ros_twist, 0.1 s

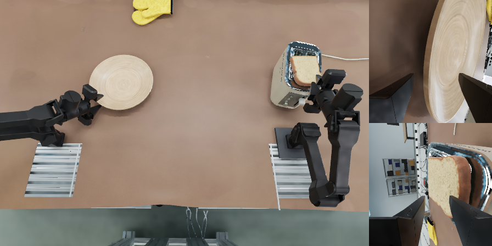R 180 -535 239, 94 -6 -34, -34 1 -94, 30. L 175 346 49, 64 -46 -62, 51 -36 78, 55. Camera -274 -25 946, 36 -1 -93, 1 -100 2

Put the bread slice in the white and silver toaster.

right_twist: {linear: {x: -0.012, y: -0.003, z: 0.045}, angular: {x: 0.03, y: 0.13, z: -0.03}}
right_gripper: {position: 0.030}
left_twist: {linear: {x: -0.023, y: 0.007, z: 0.015}, angular: {x: 0.00, y: 0.00, z: 0.00}}
left_gripper: {position: 0.056}
